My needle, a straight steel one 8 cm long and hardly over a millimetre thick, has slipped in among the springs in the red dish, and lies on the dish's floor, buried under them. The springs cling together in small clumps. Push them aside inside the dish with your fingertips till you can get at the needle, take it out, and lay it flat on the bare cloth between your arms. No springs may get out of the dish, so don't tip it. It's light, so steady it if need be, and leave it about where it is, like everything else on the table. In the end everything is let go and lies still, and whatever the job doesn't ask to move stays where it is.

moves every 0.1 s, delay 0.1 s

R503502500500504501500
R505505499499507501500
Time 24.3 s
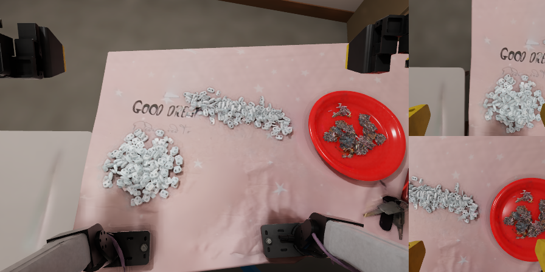C569 R573568307496589545600504502095 L436569302500589545600498504094

R510509499499514502494
R515512499499520503494
R519512499499525504492
R520510499500527504495
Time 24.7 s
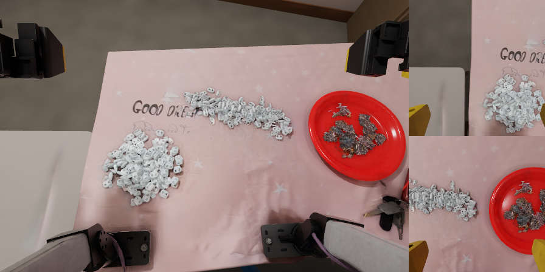C569 R576573306500591540599506486087 L436569302500589545600498504094

R520509500501528503493
R520511499501529503495
R521511499501529503492
R522511499501530503495
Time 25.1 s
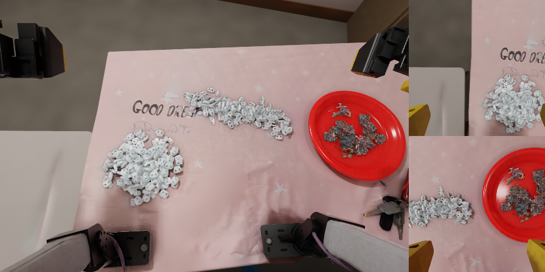C569 R582578305507593537592509461077 L436569302500589545600498504094

R522510499501530503493
R521511500500530503495
R521513500500530503492
R522515500499529503495
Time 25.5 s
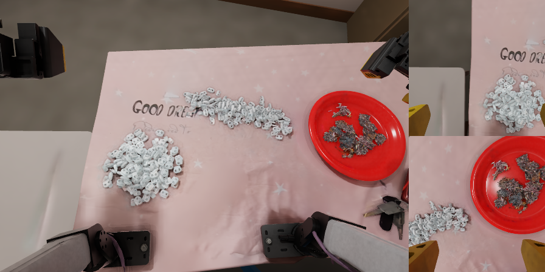C569 R587581304514593533577511437068 L436569302500589545600498504094

R522517499498529504493
R522516499498530503495
R521516499498530503493
R521517498498529503495
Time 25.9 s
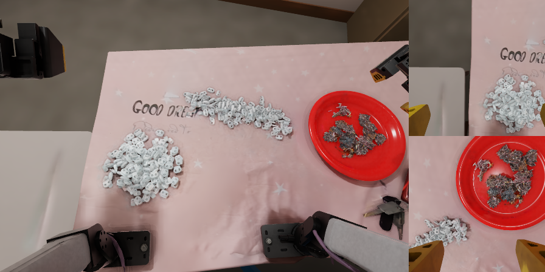C569 R593586303518595525556512418059 L436569302500589545600498504094

R522517498498529503492
R522517497498530503495
R521517497497530503493
R521517497497529503495
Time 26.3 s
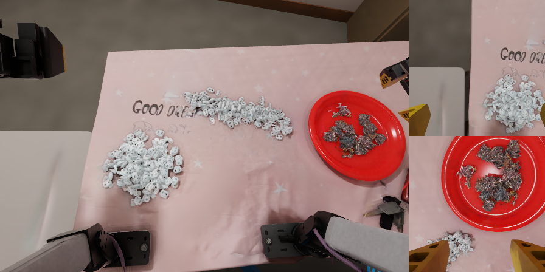C569 R599591303520596518530511405050 L436569302500589545600498504094

R521517496497529503493
R521516496497529502495
R521515496497529502493
R520515496497529502495
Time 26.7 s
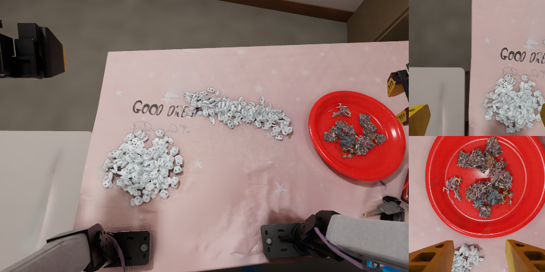C569 R604597302519598508503508400041 L436569302500589545600498504094

R521514497497529502492
R521512497498529502495
R521510498498529501493
R520509497498527501495
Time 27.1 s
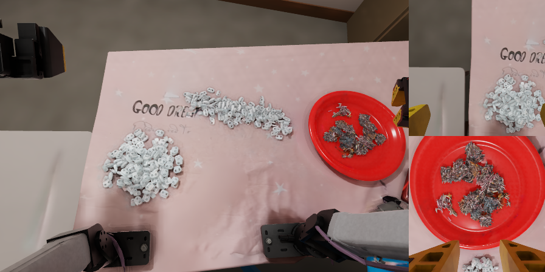C569 R610603301515599500475504403032 L436569302500589545600498504094

R515506497498521501500
R512505496497518501500
R510504496497516501500
R509504497497515501500
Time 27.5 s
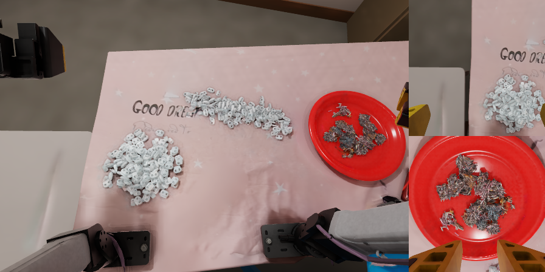C569 R614606301514599497457503410030 L436569302500589545600498504094

R507503496497512501500
R506503495497511501494
R506503494497511501494
R506503494497510501500
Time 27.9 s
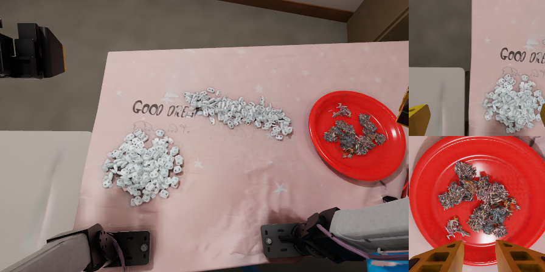C569 R616607301513599495447502415024 L436569302500589545600498504094

R505503495497508501500
R504502495497507501500
R502500496497505501500
R501499496497503501500
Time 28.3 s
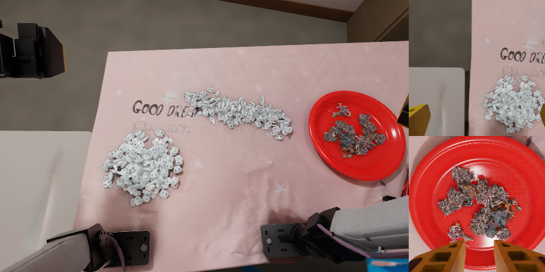C569 R618609301512599494442502419024 L436569302500589545600498504094

R500499496497502501500
R500499495497502501500
R500499495497502501500
R500500495497501501500
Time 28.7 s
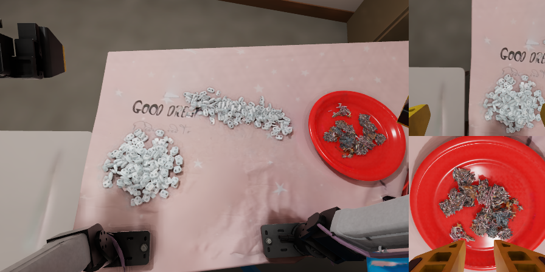C569 R618608301511599493441501419024 L436569302500589545600498504094

R500500495
R500500496
R500500498
hold
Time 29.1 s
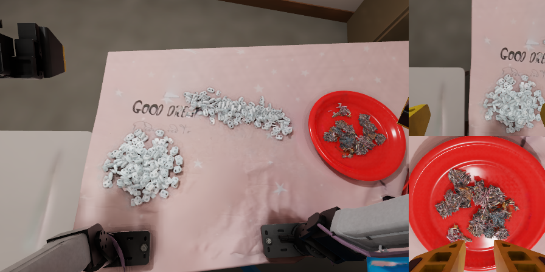C569 R618608300510599491440499420024 L436569302500589545600498504094

hold
hold
R503510496501503501500
R506520491503506502500
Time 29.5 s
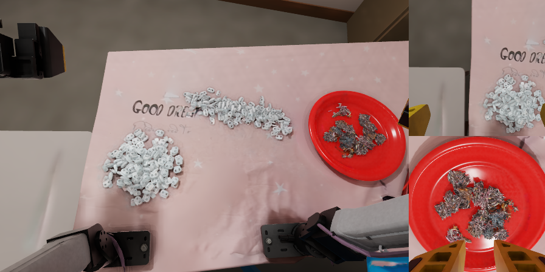C569 R618608300511599491440499420024 L436569302500589545600498504094

R509533485504509504500
R509539484506511505500
R509536490509510504500
R510536494511510503500
